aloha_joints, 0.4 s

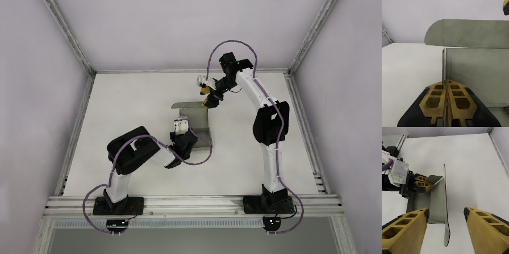R joints 18 129 123 -70 -44 -67, 424 -47 180, -6 71 -70, 100 2 -6, 60. L joints -54 114 42 45 -56 -22, 354 57 81, 96 9 -26, 9 -100 -2, 1. Camera -157 11 955, 49 0 -87, -1 -100 0
[-0.934, 1.995, 0.736, 0.787, -0.972, -0.384, 0.01, 0.306, 2.257, 2.153, -1.230, -0.764, -1.166, 0.64]

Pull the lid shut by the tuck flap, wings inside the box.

[-0.938, 2.010, 0.726, 0.800, -0.983, -0.379, 0.00, 0.299, 2.288, 2.167, -1.248, -0.813, -1.173, 0.65]
